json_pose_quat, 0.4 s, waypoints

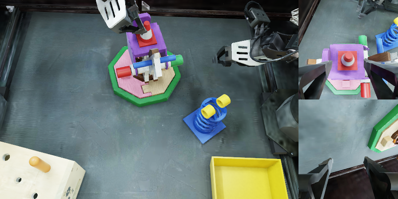R 170 -257 88, 40 45 -80, -24 89 38, 59. L 152 -5 258, 17 -63 -76, -96 -26 0, 48. Camera -261 -11 699, 44 -4 -90, 1 -100 5
{"right": {"position": [0.170, -0.257, 0.088], "rotation": [0.231, -0.076, 0.945, 0.218], "gripper": 0.059}, "left": {"position": [0.152, -0.005, 0.258], "rotation": [0.212, 0.746, -0.569, 0.274], "gripper": 0.048}}

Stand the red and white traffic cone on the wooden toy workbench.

{"left": {"position": [0.148, -0.016, 0.220], "rotation": [0.210, 0.742, -0.577, 0.269]}}
